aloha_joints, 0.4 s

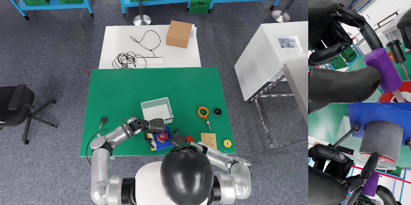R joints -21 -32 67 -100 64 -5 -1, 260 -48 122, 29 45 -84, 49 69 54, 75, tips 36 108 137, 47 163 149, 30 99 79, 7 105 80, -18 110 73. L joints -54 19 -70 -83 -59 -4 -36, 314 8 195, 6 -29 -95, -22 93 -30, 21, tips 74 -130 89, 90 -129 135, 48 -91 76, 27 -99 79, 11 -103 74. Camera 51 53 1287, 42 0 -91, -4 -100 -2
[-0.936, 0.327, -1.229, -1.450, -1.033, -0.062, -0.635, 0.21, 0.074, -0.130, 0.089, 0.090, -0.129, 0.135, 0.048, -0.091, 0.076, 0.027, -0.099, 0.079, 0.011, -0.103, 0.074, -0.362, -0.565, 1.167, -1.747, 1.115, -0.094, -0.011, 0.74, 0.036, 0.108, 0.137, 0.047, 0.163, 0.149, 0.030, 0.099, 0.079, 0.007, 0.105, 0.080, -0.018, 0.110, 0.073]

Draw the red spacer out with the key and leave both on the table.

[-0.976, 0.386, -1.268, -1.577, -0.957, -0.140, -0.495, 0.00, 0.074, -0.130, 0.089, 0.090, -0.128, 0.135, 0.048, -0.091, 0.076, 0.027, -0.099, 0.079, 0.011, -0.103, 0.074, -0.362, -0.565, 1.167, -1.747, 1.115, -0.094, -0.011, 0.78, 0.036, 0.109, 0.137, 0.047, 0.163, 0.149, 0.030, 0.099, 0.079, 0.007, 0.105, 0.080, -0.018, 0.110, 0.073]
